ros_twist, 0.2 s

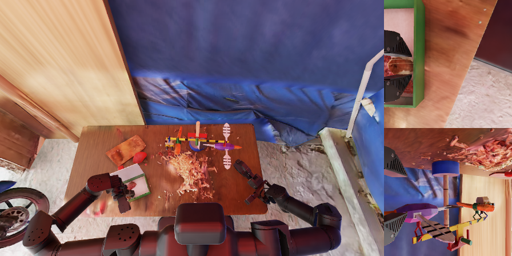R 402 -245 117, 76 65 1, 0 -2 100, 61. L 227 394 51, 1 0 -100, -38 92 -1, 30. Camera 64 8 1268, 45 1 -90, -1 -100 -1

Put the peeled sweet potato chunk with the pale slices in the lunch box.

right_twist: {linear: {x: 0.000, y: 0.000, z: 0.000}, angular: {x: 0.00, y: 0.00, z: 0.00}}
right_gripper: {position: 0.062}
left_twist: {linear: {x: 0.003, y: 0.000, z: -0.028}, angular: {x: 0.00, y: 0.00, z: 0.00}}
left_gripper: {position: 0.000}
